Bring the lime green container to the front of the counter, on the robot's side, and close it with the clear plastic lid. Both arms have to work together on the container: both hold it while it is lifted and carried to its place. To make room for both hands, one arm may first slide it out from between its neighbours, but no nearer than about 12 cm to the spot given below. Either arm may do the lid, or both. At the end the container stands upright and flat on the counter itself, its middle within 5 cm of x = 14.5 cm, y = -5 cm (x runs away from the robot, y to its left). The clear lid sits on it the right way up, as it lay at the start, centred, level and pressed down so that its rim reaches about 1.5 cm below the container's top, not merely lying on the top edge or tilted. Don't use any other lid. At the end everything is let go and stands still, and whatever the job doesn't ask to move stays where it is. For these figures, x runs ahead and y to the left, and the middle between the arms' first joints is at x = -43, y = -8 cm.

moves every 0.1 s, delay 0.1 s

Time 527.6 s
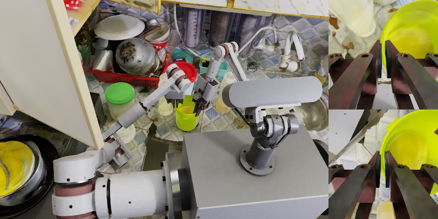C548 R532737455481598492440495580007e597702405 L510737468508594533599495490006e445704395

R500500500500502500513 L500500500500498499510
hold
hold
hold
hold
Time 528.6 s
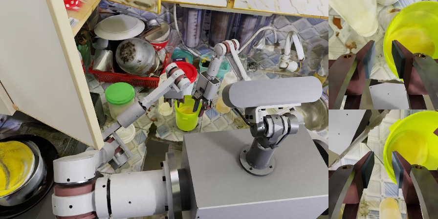C548 R534733454482598492442496581029e596701406 L509735468507594533599496491025e444704395

R486478492498516507510 L486478491497500500500
R479487488497521509515 L477483488495500500500e495496502
R473494486495525512510e497520481 L469489485493500501500e490499499
R472498485495526513512e499523478 L463497483491500501500
R474500487496526511508 L458502483490500501500
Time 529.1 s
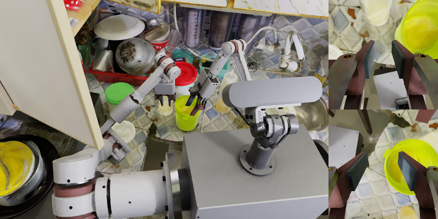C548 R523724449462592496477495597048e593705400 L497727460506597523599496490025e441701396

R470507488496521509505 L457506485491499502506
R466514491496515508500e498516480 L459508487492499503506
R463523496497508505500e504509492 L461509491494499505507
R463532501500503501500 L464511493495499506500
R461535502 L465512493495500506505
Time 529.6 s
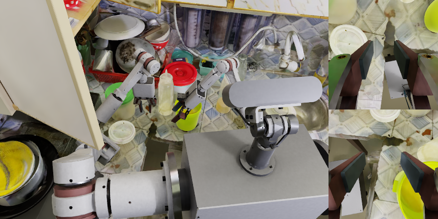C548 R507729446449586505507499600054e591713390 L477729454501599510600500491031e430701394

R459535501e496494504 L464513494495500506500
R463533502e498492510 L469512495496499505500e489504493
R469531504 L474510495497499504500e492505494
R476521501 L483507496498499503500
R484513500 L488504498
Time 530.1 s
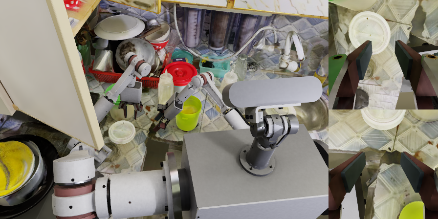C548 R486748448449586506509499600054e587711389 L460736451491600502599509490035e423702392

R492506500e503495509 L495502499
Re506497509
R502500503
hold
hold
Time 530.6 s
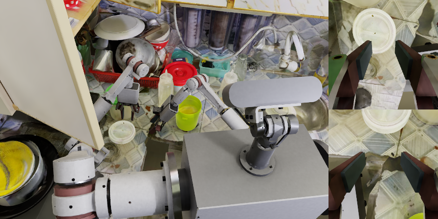C548 R482751448449586505508500600054e587709391 L457737450489599501599511491035e422703391

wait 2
L500500501e502500501
L501499505501502499500e507504500
L502499509502504498500e514509498
L502501511503505497500e520513496
L501502512503506496500e524516494
L499504510502506496500e529517492
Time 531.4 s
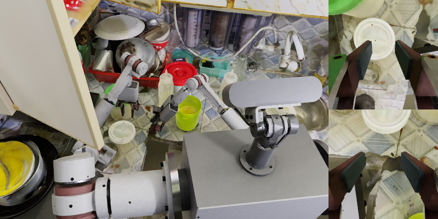C548 R482751448449586505508499600054e587709391 L457736455493600505598508484035e428707389

L496508506502505497500e532518490
L494512502501505497500e533518488
L493516496499505497500e534516488
L492519491497504498500e534514487
L492521487496504498500e532512487
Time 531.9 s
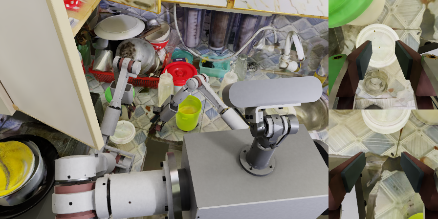C548 R482751448449586505508499600054e587709391 L453742456498600507596504473035e444716383

L493520485496504498500e528510488
L495518484496503499500e523508489
L497515486497502499500e517506491
L498509491e510503495
L500503497e504500499
